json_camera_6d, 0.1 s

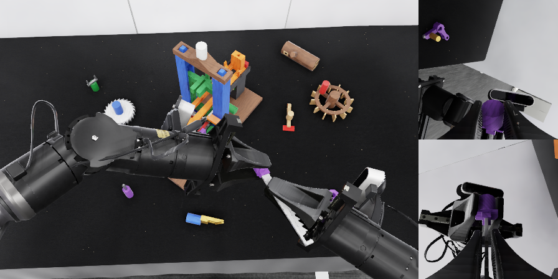R 91 67 462, -82 -51 25, -16 63 76, 7. L 64 35 481, 90 14 41, 39 -68 -62, 18. Camera 704, -2 -47 -88
{"right": {"position": [0.091, 0.067, 0.462], "rotation": [0.544, -0.585, 0.602, -0.159, 0.632, 0.758], "gripper": 0.007}, "left": {"position": [0.064, 0.035, 0.481], "rotation": [-0.191, -0.722, 0.665, 0.388, -0.678, -0.624], "gripper": 0.018}}

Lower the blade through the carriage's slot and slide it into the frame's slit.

{"right": {"position": [0.091, 0.067, 0.462], "rotation": [0.543, -0.583, 0.604, -0.160, 0.634, 0.757], "gripper": 0.000}, "left": {"position": [0.064, 0.035, 0.481], "rotation": [-0.191, -0.722, 0.665, 0.388, -0.678, -0.624], "gripper": 0.000}}
